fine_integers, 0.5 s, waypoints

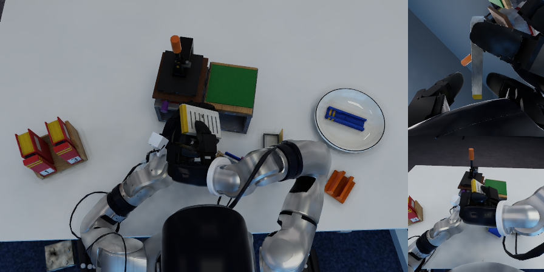R 255 19 226, 99 13 5, -4 62 -79, 30, tips -13 65 129, -14 103 127, -49 43 59. L 282 -22 183, 8 -90 42, 100 8 -3, 64, tips 13 45 128, 13 119 136, 46 40 57. Camera 1 0 849, 36 -1 -93, -2 -100 0
25475,1942,22569,-7704,13464,-6162,3029,-1323,6463,12940,-1398,10293,12687,-4907,4310,5939,28185,-2183,18332,8267,9285,-13311,6394,1252,4460,12790,1313,11925,13603,4575,3998,5740

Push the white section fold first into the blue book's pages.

25354,1942,22533,-7627,13415,-6194,3632,-1320,6485,12936,-1390,10265,12681,-4907,4310,5939,28188,-2195,18344,8261,9288,-13317,2098,1251,4462,12788,1324,11980,13604,4575,3998,5739
